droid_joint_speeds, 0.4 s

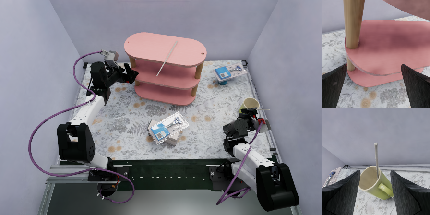R joints 10 56 8 63 75 18, 239 -426 191, 41 -91 7, -75 -39 -54, 50. L joints -3 87 64 11 29 -10, 460 198 255, 84 -52 -17, -47 -84 26, 91. Camera -172 16 949, 51 2 -86, 0 -100 -2

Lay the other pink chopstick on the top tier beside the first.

[0.01, -0.01, 0.00, -0.01, 0.00, -0.01, 0.45, 0.00, 0.00, 0.00, 0.00, 0.00, 0.00, 0.00]
